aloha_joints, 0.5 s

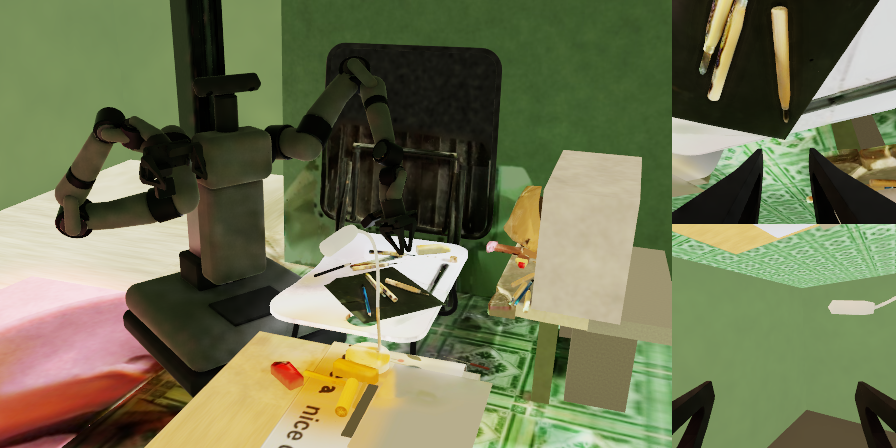R joints 39 65 127 -142 3 -66 -63, 324 -264 382, 93 0 -38, 2 100 5, 89. L joints -9 131 -7 -148 -40 -21 -28, 402 294 113, 35 6 -93, -17 98 0, 29. Torso joints 40. Base. Camera 1599 -839 781, -75 57 -34, 61 80 0
[-0.152, 2.281, -0.123, -2.590, -0.697, -0.369, -0.493, 0.32, 0.673, 1.134, 2.209, -2.474, 0.045, -1.145, -1.098, 0.99, 0.040, 0.000, 0.000, 0.000]

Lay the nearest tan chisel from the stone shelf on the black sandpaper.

done
